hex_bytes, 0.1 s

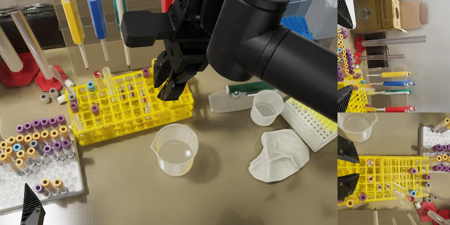R -16 725 385, -33 94 -9, -26 0 97, 21. L -262 614 179, -4 23 97, 100 4 3, 95. Camera 833, 0 91 42, 100 0 0

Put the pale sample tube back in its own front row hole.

78D83D7E0800800800C60800800800800800800000
